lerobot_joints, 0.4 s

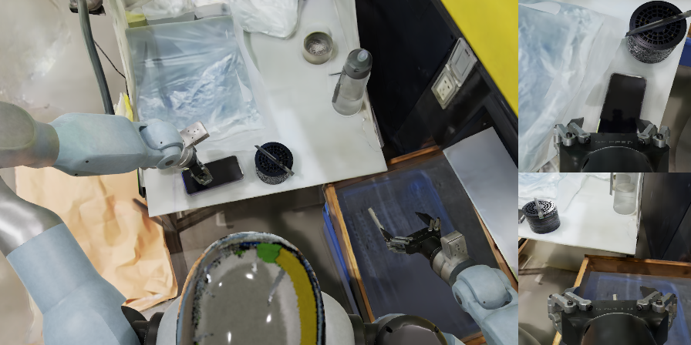R joints -145 29 70 124 52 -8 -5, 297 -347 83, 64 30 -71, 42 -91 0, 99. L joints -55 -56 120 -106 -98 25 -5, 452 154 60, 21 -18 -96, -85 -52 -8, 86. Camera 19 -11 1215, 34 1 -94, 1 -100 -1
{"right_j1.pos": -144.6, "right_j2.pos": 28.7, "right_j3.pos": 70.2, "right_j4.pos": 123.8, "right_j5.pos": 51.8, "right_j6.pos": -7.7, "right_j7.pos": -5.5, "right_grip.pos": 96, "left_j1.pos": -55.2, "left_j2.pos": -56.4, "left_j3.pos": 120.4, "left_j4.pos": -106.0, "left_j5.pos": -98.0, "left_j6.pos": 25.0, "left_j7.pos": -4.9, "left_grip.pos": 83}

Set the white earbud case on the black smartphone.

{"right_j1.pos": -144.6, "right_j2.pos": 28.7, "right_j3.pos": 70.2, "right_j4.pos": 123.8, "right_j5.pos": 51.8, "right_j6.pos": -7.7, "right_j7.pos": -5.5, "right_grip.pos": 96, "left_j1.pos": -50.3, "left_j2.pos": -46.4, "left_j3.pos": 119.4, "left_j4.pos": -116.6, "left_j5.pos": -108.9, "left_j6.pos": 11.1, "left_j7.pos": -32.9, "left_grip.pos": 75}
